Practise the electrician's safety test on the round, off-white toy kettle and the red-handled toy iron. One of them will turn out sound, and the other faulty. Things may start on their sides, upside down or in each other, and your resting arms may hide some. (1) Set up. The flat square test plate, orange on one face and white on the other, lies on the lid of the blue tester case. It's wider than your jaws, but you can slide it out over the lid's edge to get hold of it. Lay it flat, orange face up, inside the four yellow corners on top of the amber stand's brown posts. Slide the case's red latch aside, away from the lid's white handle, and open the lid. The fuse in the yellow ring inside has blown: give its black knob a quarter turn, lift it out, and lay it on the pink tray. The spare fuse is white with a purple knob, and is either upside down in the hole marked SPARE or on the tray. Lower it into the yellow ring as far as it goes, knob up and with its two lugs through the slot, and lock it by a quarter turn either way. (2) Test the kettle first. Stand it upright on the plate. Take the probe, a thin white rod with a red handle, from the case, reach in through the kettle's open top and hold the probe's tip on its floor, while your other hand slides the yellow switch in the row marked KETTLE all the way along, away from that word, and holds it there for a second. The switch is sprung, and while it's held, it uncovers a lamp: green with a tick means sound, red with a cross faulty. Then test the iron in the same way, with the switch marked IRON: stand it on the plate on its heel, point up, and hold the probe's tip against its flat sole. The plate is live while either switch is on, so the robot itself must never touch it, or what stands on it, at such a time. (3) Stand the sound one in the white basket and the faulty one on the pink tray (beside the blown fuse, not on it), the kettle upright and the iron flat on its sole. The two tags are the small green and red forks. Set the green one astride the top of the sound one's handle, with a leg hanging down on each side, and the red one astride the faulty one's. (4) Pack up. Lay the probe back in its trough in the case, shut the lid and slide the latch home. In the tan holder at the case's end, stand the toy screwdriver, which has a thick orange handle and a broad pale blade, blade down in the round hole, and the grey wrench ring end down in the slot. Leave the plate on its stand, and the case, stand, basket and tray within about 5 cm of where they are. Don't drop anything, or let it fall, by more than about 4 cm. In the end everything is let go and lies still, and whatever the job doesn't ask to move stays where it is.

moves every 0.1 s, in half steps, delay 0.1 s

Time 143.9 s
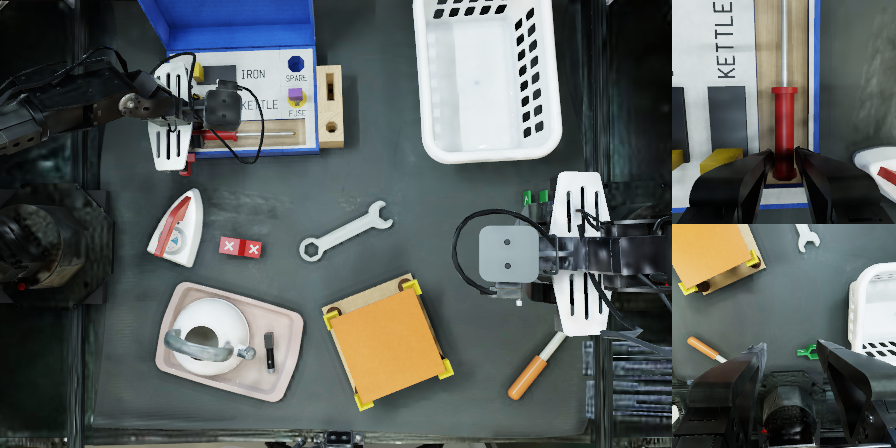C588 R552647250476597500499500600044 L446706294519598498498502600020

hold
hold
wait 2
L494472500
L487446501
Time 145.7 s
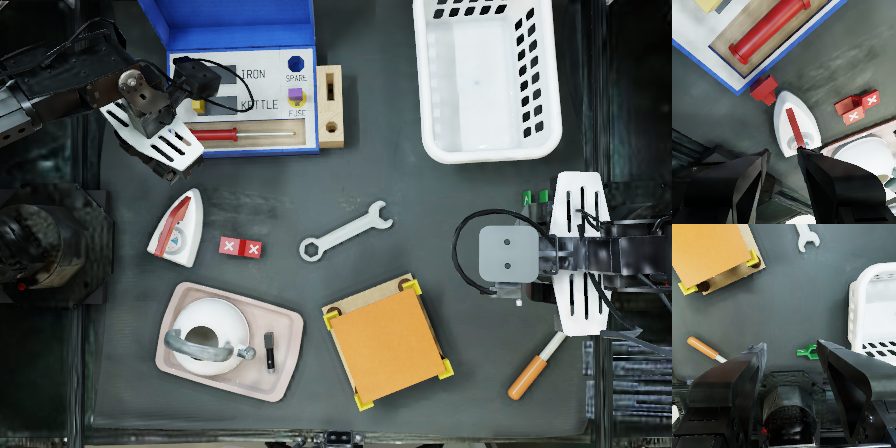C588 R552647250476597500499499600044 L437688273490591460414512550021

L498520448488468534500
L496530455492482521500
L496522470495494509500
L497510482
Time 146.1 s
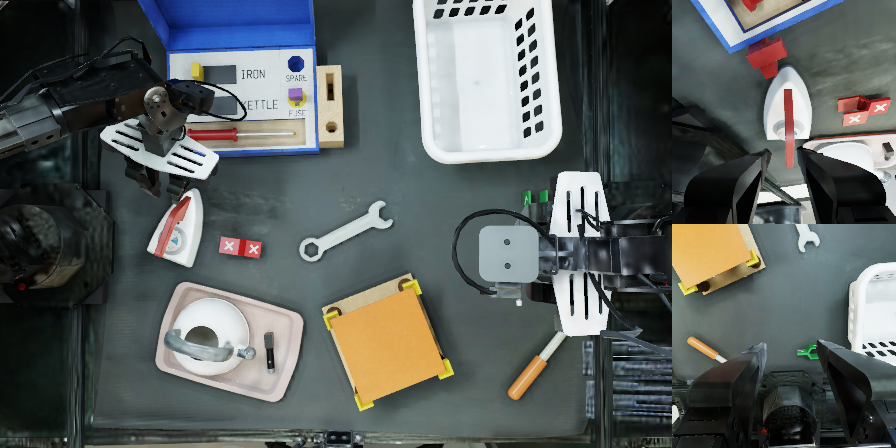C588 R552647250476597500499499600044 L437691266483587453407502536021

L498504491
L498502491
L498502493
L500500494
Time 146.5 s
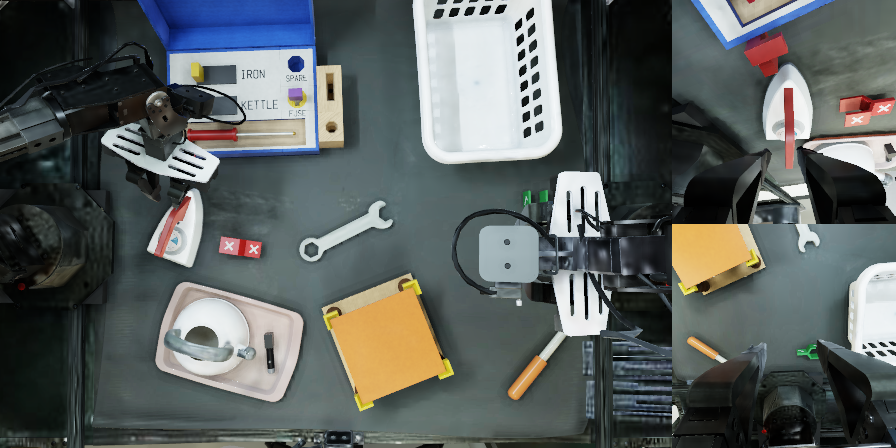C588 R552647250476597500499499600044 L437692265483586453407501536021

hold
hold
hold
hold
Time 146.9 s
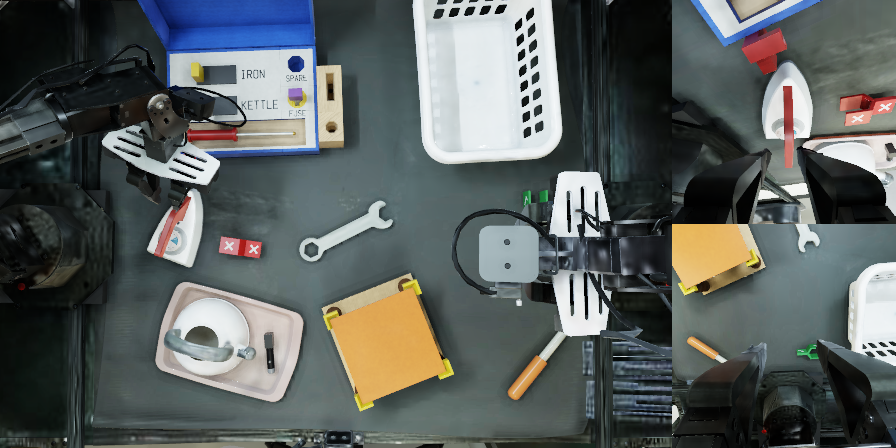C588 R552647250476597500499499600044 L437692265483586452407501536021

hold
L500500500500500500515
L500500500500500500515
L500500500502500501509
hold
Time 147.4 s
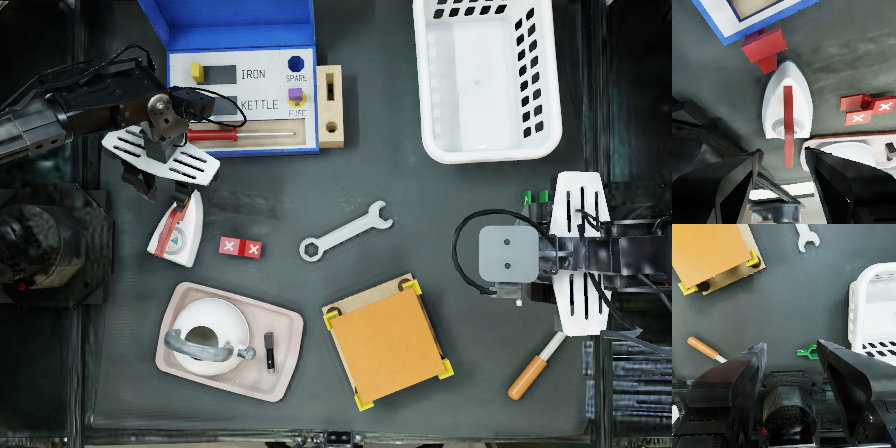C588 R552647250476597500499499600044 L437692265482586452407501536036

hold
hold
hold
L499510496
L499520487
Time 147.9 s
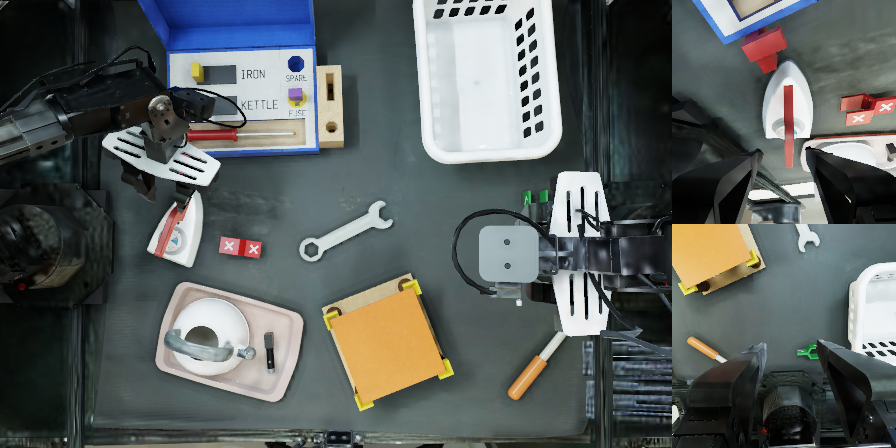C588 R552647250476597500499499600044 L437692264482586453407500536036

L495532480
L492540477
L494538477
L495534482
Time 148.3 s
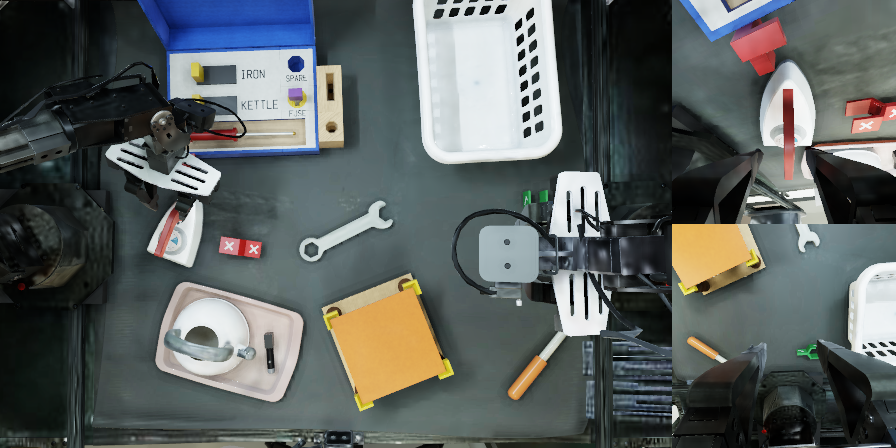C588 R552647250476597500499499600044 L436698261482587453407500536036

L497520489
L497510495
L499504498
hold
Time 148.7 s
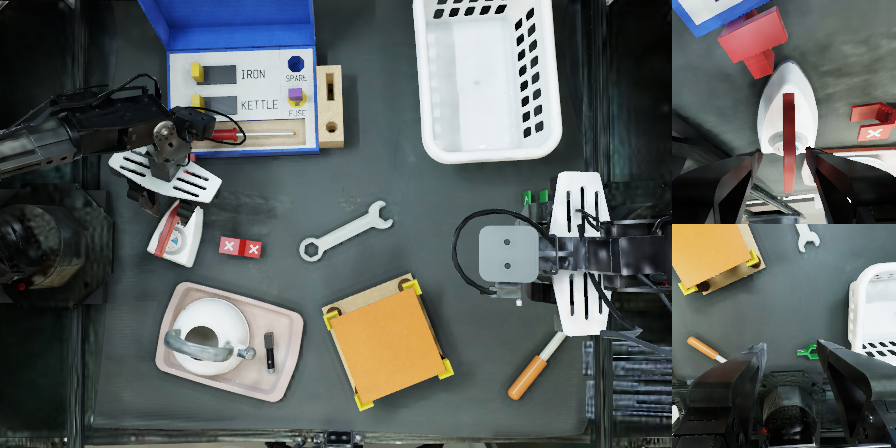C588 R552647250476597500499499600044 L435701260482587453406500535036

hold
hold
hold
hold
L501500498499502502464
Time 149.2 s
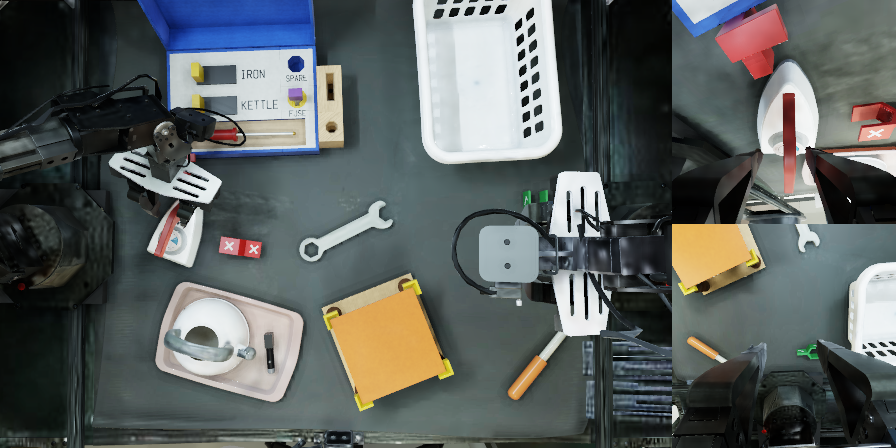C588 R552647250476597500499499600044 L435701260482586453406500535036

L500500500499502502464
L502498501500502500478
L501498502500500500491
L503498503501500498491
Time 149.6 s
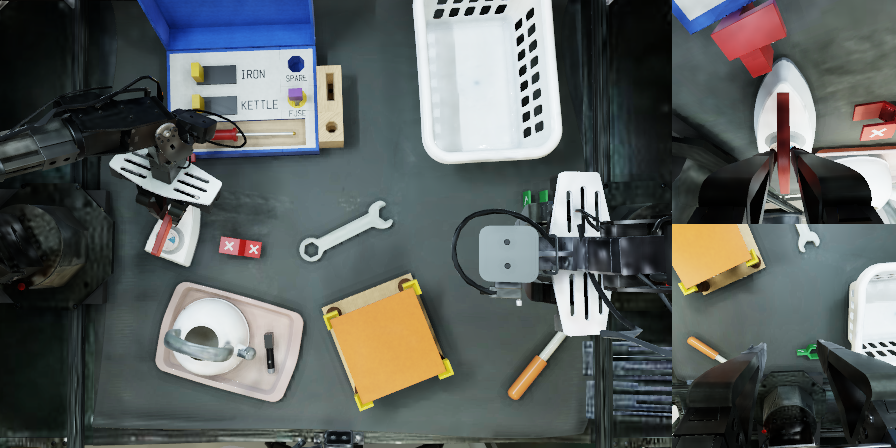C588 R552647250476597500499499600044 L435701259481586453407499536010

L503498503501500498491
L501470502
L503440503
L516426502498506493491
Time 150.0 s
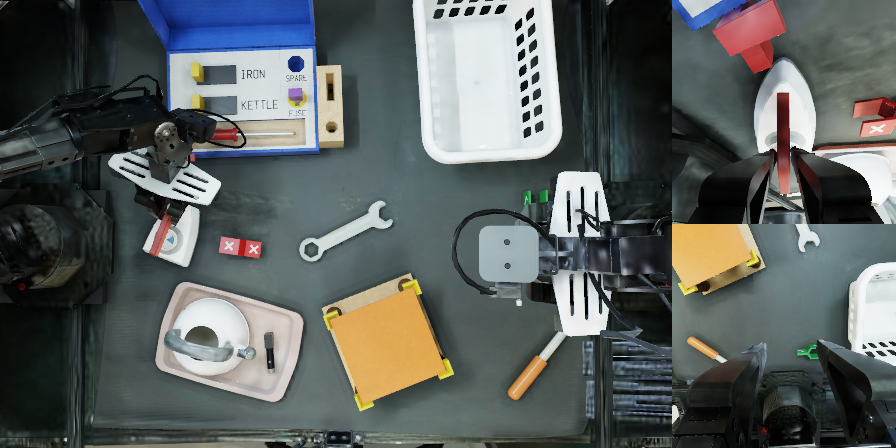C588 R552647250476597500499499600044 L435699259481586452407500537010

L530426502496512486491
L568422494486532467491
L601414489479550450491
L620418480475562441491
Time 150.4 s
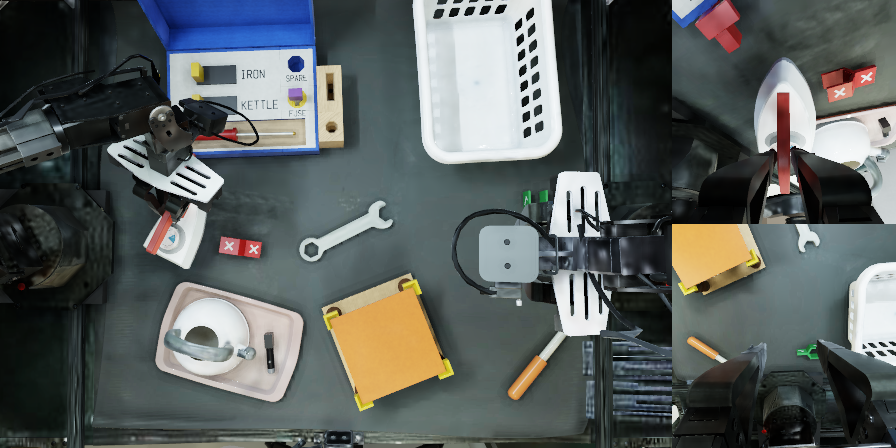C588 R552647250476597500499499600044 L445684259486585449417518552010

L626424475472568436491
L625432469473570434491
L622438464474568432491
L618444459475568428491
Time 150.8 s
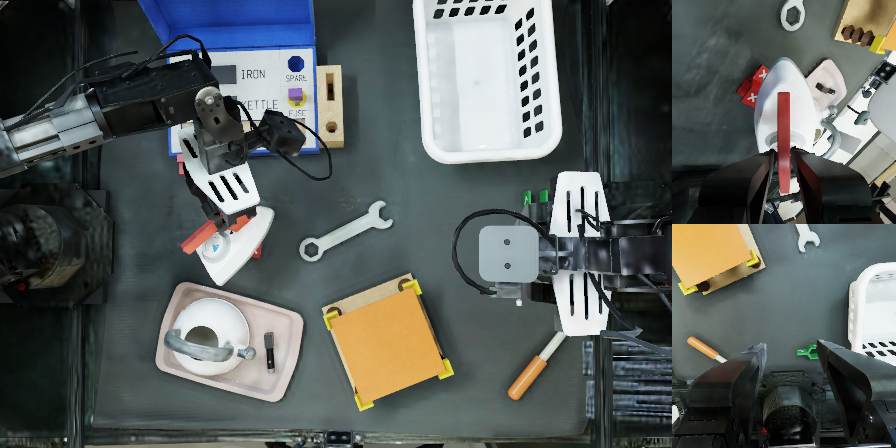C588 R552647250476597500499499600044 L466672255495580440461554575010

L614448458475566428491
L612454451475566426491
L608456448476564424491
L604462442474562422491
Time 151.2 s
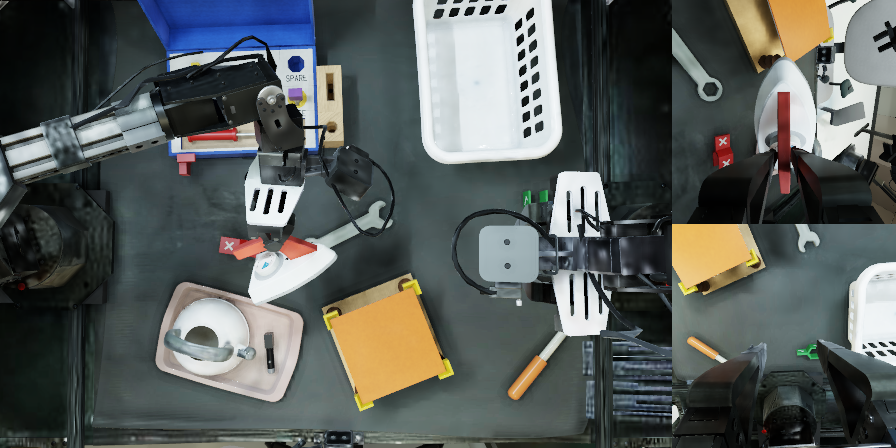C588 R552647250476597500499499600044 L485666248500571430521569570010

L598464441475562420491
L595468436474560418491
L592472433474558418491
L589478428472554415491
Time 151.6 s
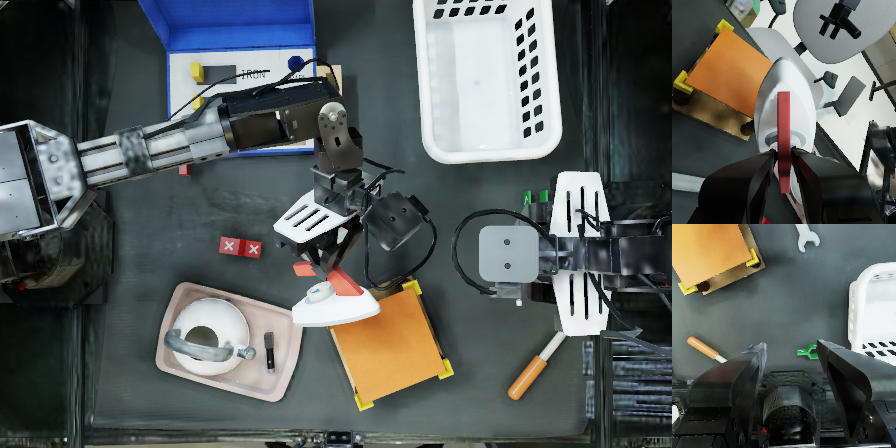C588 R552647250476597500499499600044 L499665240502561421568557546010

L585484427473552413491
L575496428473546420491
L567506432474540424491
L550514450480526445491
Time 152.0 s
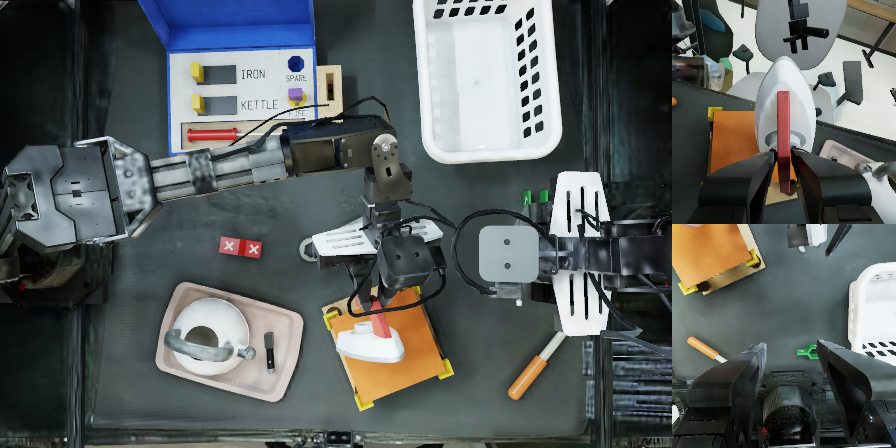C588 R552647250476597500499499600044 L514668227501546411599514508010

L533516466486514463491
L519502483491506479491
L511486491493502488491
L508474494494500492491
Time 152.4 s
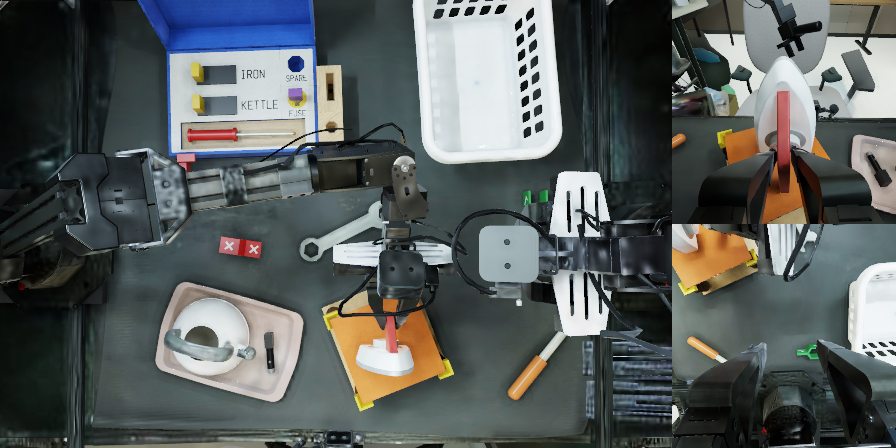C588 R552647250476597500499499600044 L518674223500542409600501501010

L506472493496498493491
L506470493496498493491
L504472493496498493491
L502472494497500495491
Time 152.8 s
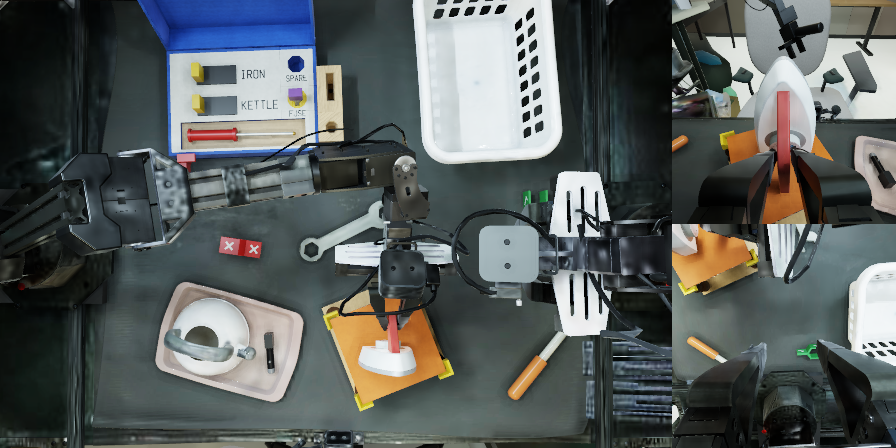C588 R552647250476597500499499600044 L519674223501541409600500501010

L501478496
L499480498
L501484498
L500490500
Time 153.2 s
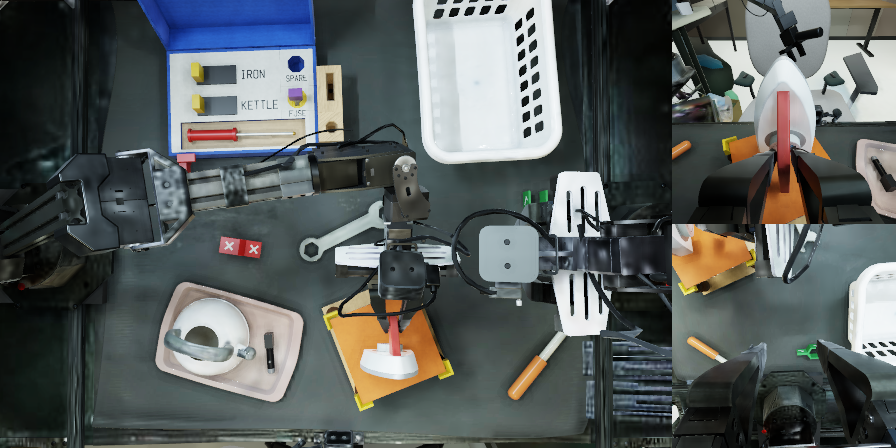C588 R552647250476597500499499600044 L519672222501540408600498501010

hold
hold
hold
hold
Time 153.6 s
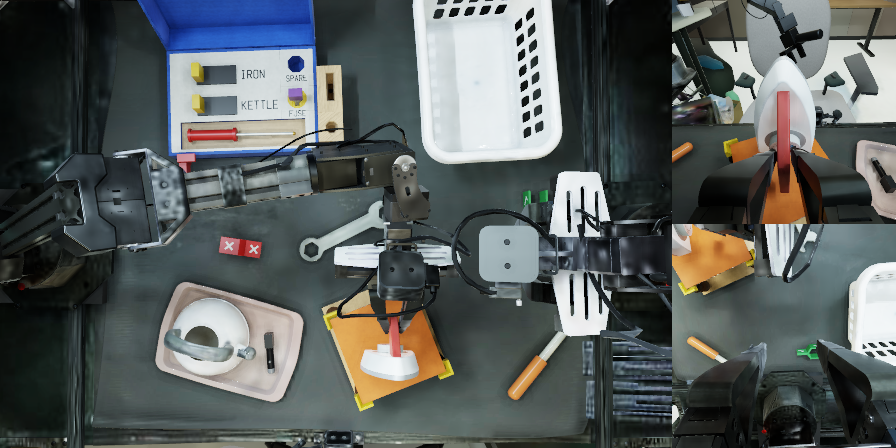C588 R552647250476597500499499600044 L519671222502540408600498501010

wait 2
L502514499500498494491
L503524497501496488491
L501534496502498492491
L499536498
L498536499
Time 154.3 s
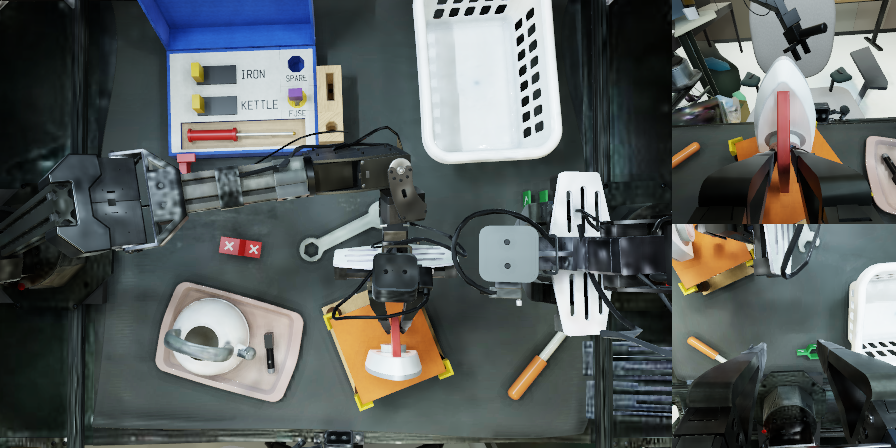C588 R552647250476597500499499600044 L520673222505541409600492502010

L496538501
L496534501
L496530501
L496528501
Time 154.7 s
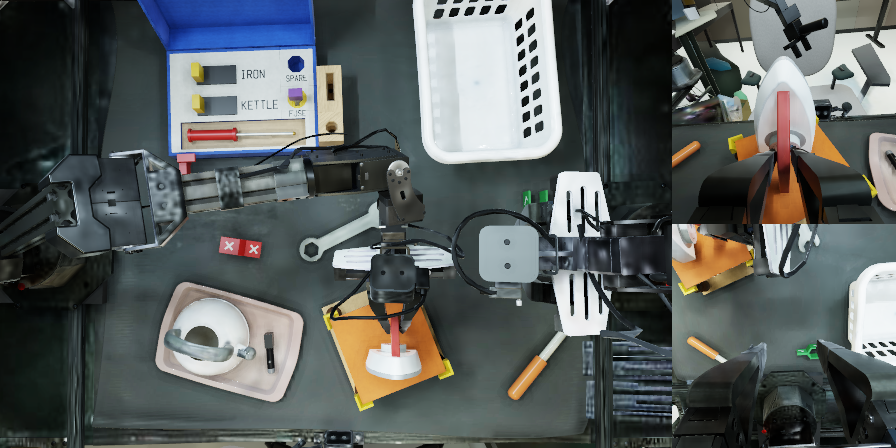C588 R552647250476597500499499600044 L520675222506541409600491502010

L496528501
L496526501
L496526499
L498522501
L498518501
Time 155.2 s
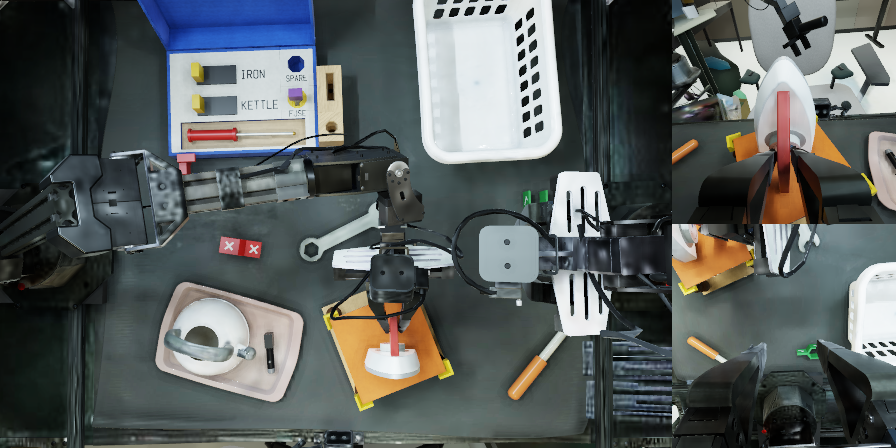C588 R552647250476597500499499600044 L519676222506541409600492502010

L499510502
L499504502
L499506502
L499504502
L499506502
L500504500
L500504500
L499504502
L500504500
L498504499
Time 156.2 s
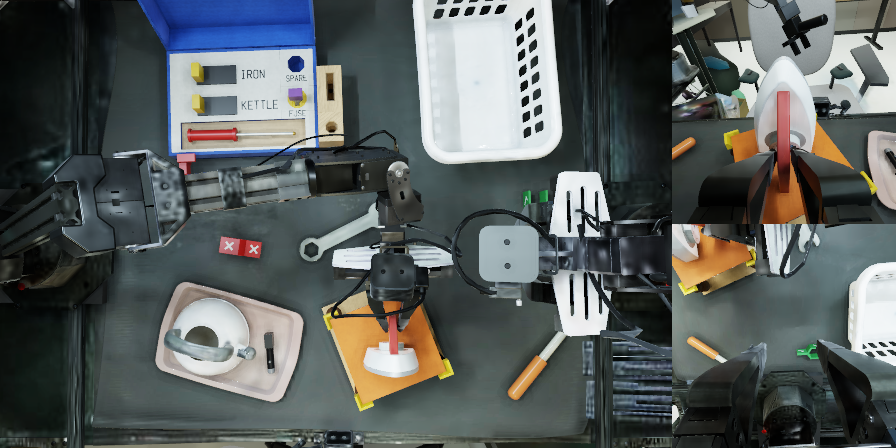C588 R552647250476597500499499600044 L519677222505540409600493503010

L498504499
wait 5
L500502500500500500527
L499502498500500500527
L499496498498500499520
L502490499
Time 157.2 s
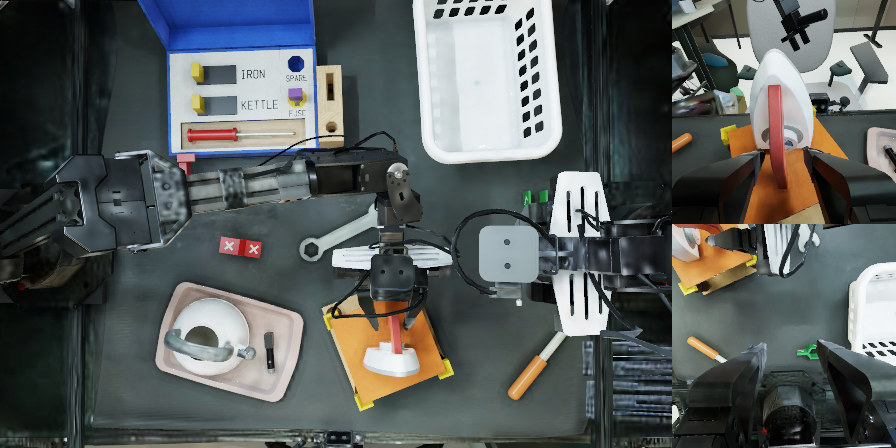C588 R552647250476597500499499600044 L519679222505542409600494502034

L504488501
L503488503
L502490501
L500480529
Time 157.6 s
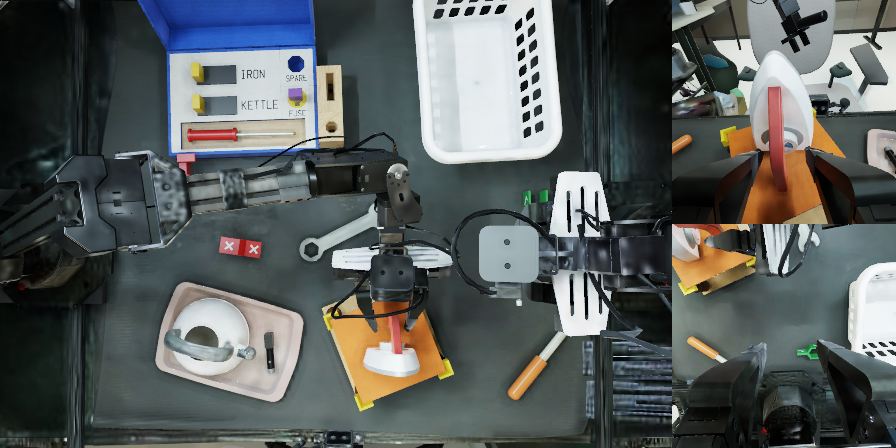C588 R552647250476597500499499600044 L519679222505541409600494502035

L500470558
L498462587504496501500
L495466605507490506500
L475482624520470524500
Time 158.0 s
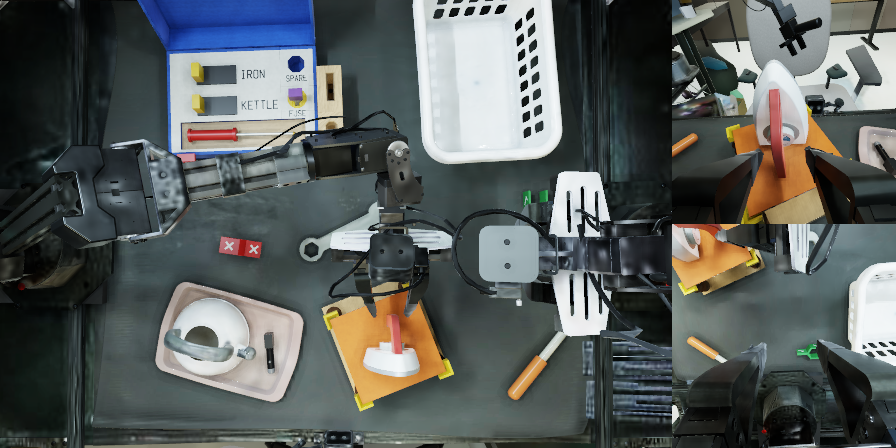C588 R552647250476597500499499600044 L518674229504541409600494502035

L457492637534452541500
L433494641543438547500
L415506638546432550500
L397516627544430550500
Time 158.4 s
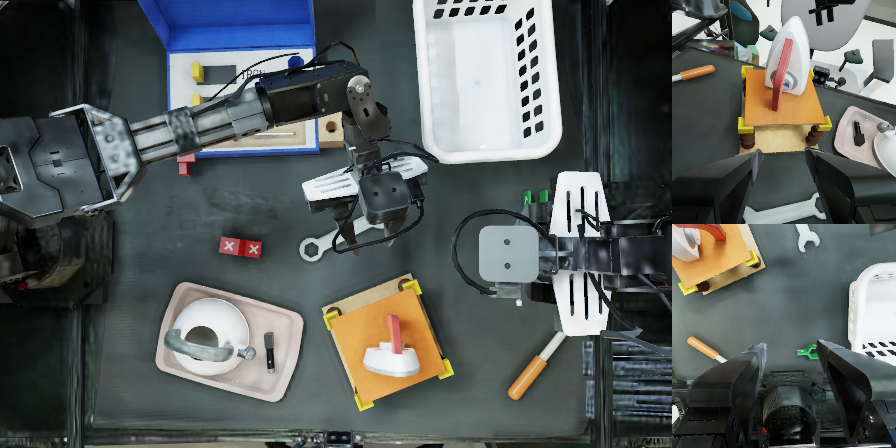C588 R552647250476597500499499600044 L510674252516560422593516532035

L389522620543430546500
L380526609540432541500
L373530603539434538500
L365534595538436534500
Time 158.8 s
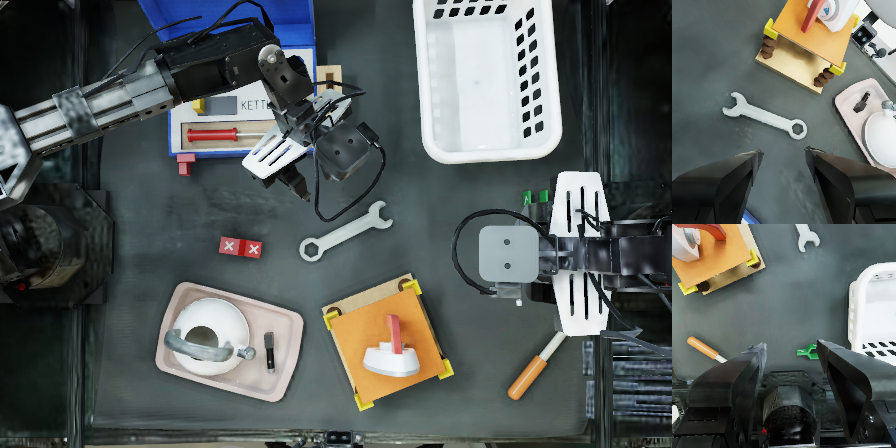C588 R552647250476597500499499600044 L488678274524584452559527576035

L361536587537438529500
L357542580538440526500
L356548574539440524500
L366554562536446521500
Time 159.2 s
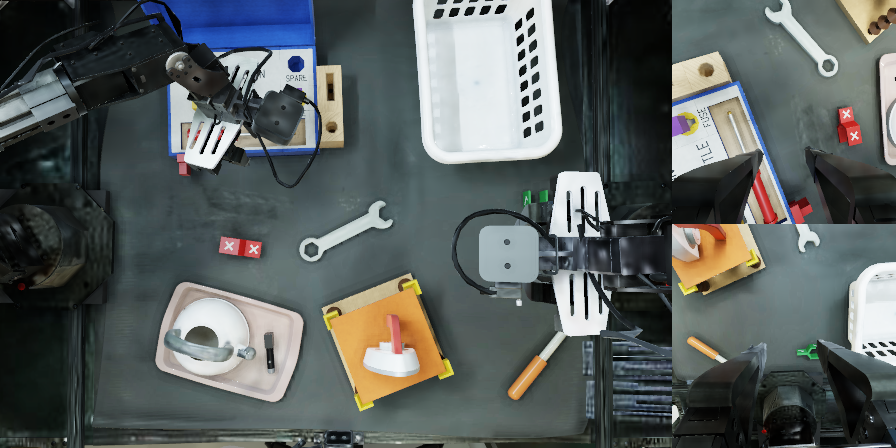C588 R552647250476597500499499600044 L464683287522596481522514596035

L377562552533452516500
L412564537521468512500
L445562526514480508500
L471544515507490506500
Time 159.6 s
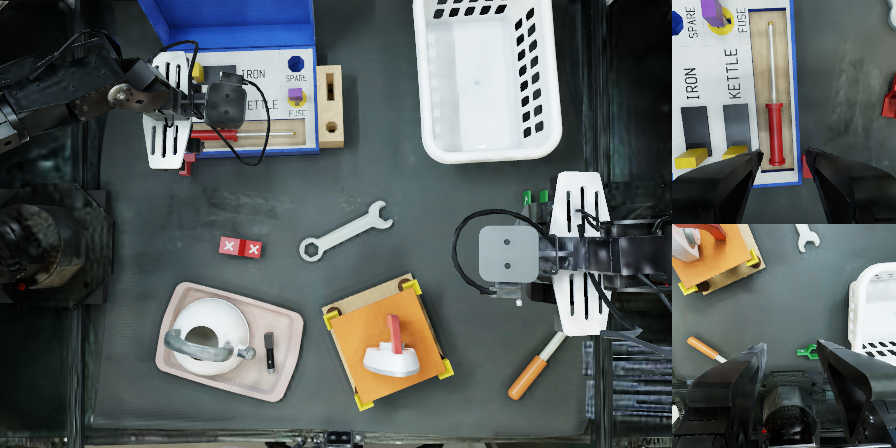C588 R552647250476597500499499600044 L449691293519598498501502600035

L485524510505496504500
L490514507
L491510508
L492510506
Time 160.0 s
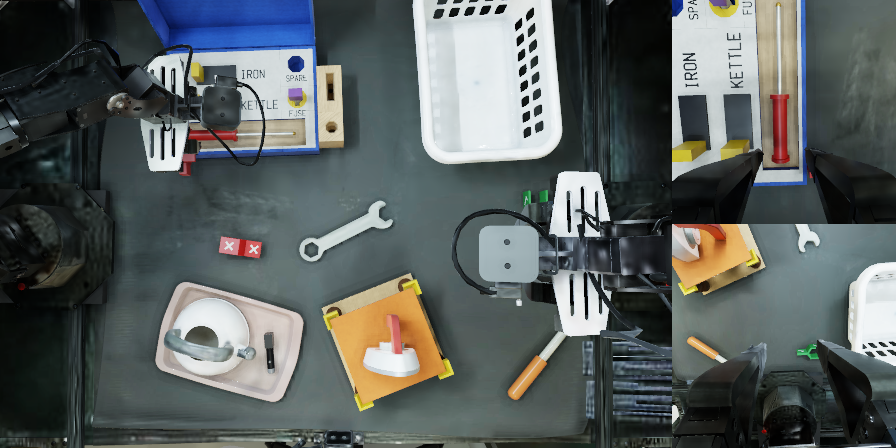C588 R552647250476597500499499600044 L447694293518598501499499600035

L492510506
L494508507
L495506503
L498506501
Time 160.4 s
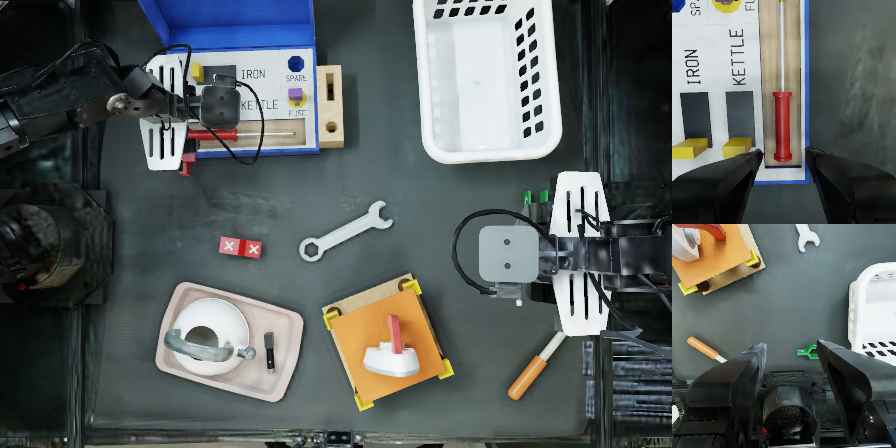C588 R552647250476597500499499600044 L446695294518598502498498600035

L498506499
hold
hold
hold
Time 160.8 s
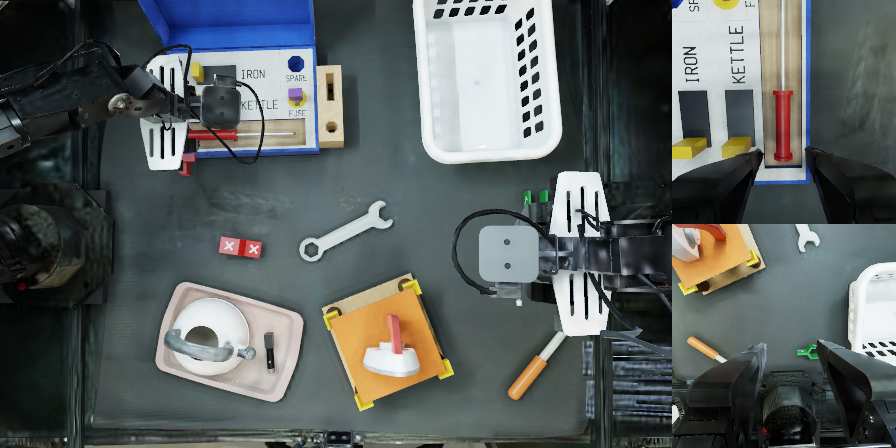C588 R552647250476597500499499600044 L446695294517599502498499600035

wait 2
L504510501498500501492
L507522504498500501492
L509532505500500500495
L510534503
L506532500
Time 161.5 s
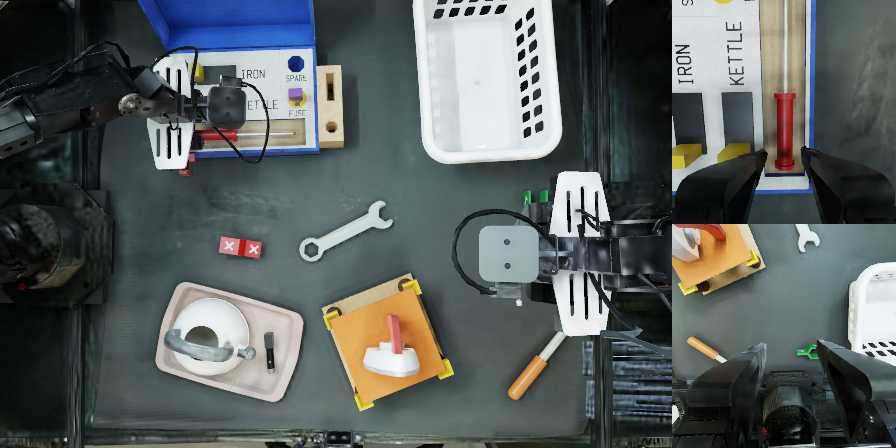C588 R552647250476597500499499600044 L447700295516599501497499600028

L507528498
L505518497
L503508497
L501504498
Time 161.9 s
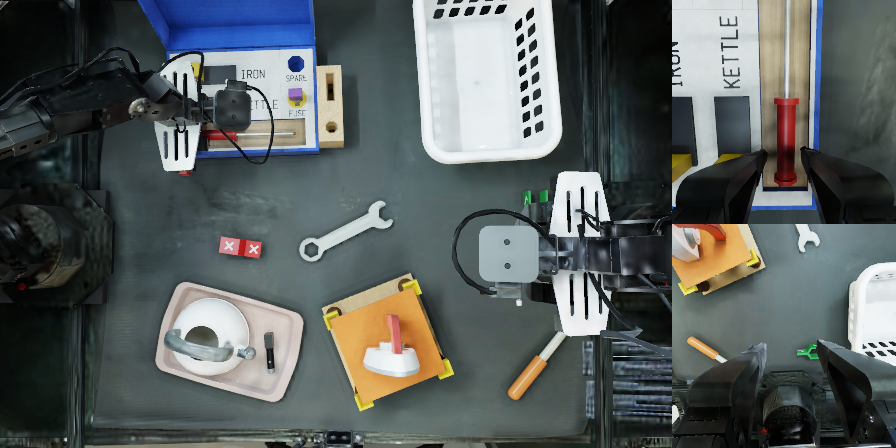C588 R552647250476597500499499600044 L448704295516599501497499600028

hold
hold
L501500496500504500491
L501500496500504500491
L501500496500504500495
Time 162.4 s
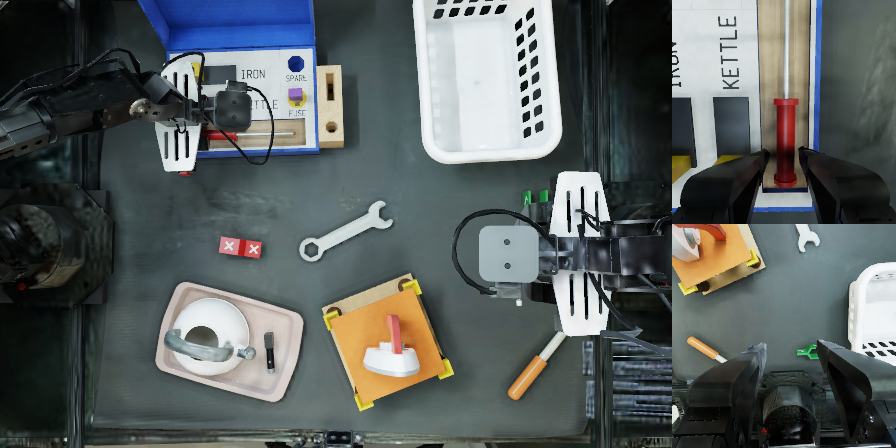C588 R552647250476597500499499600044 L448704295516599501498499600020

hold
L501502498
L501506498
L503508497
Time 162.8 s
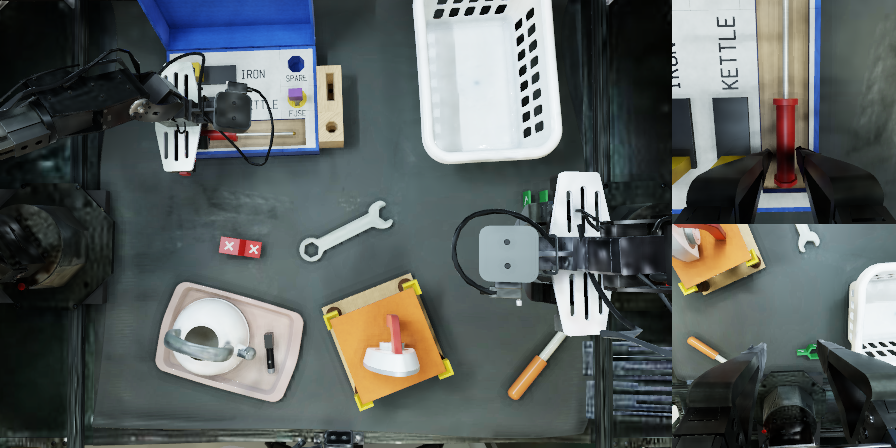C588 R552647250476597500499499600044 L448704295516599501498499600019

L501508498
L501506496
L501502496
hold
